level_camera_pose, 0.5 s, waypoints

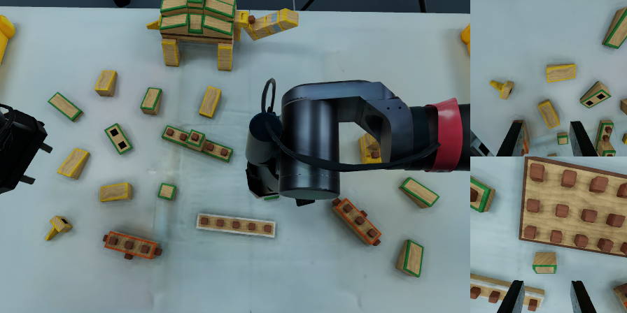R 83 552 115, -1 100 1, 99 1 16, 47. L -331 471 130, 0 100 0, 36 0 93, 47. Camera 623, 1 96 29, 100 -1 0
R521638279499600501599501516047 L417618283500600500536500593047

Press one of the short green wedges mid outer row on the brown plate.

R520643278499600500599501517047 L417618283500600500536500593048
